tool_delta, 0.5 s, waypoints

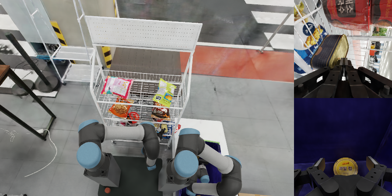R 574 1631 424, 13 54 83, 99 0 -16, 85. L 219 1490 642, 54 38 75, 21 -93 31, 1. Camera 1943, 2 82 57, 100 -3 0

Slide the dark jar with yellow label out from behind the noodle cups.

R500500500500500500501 L523495494501471513499
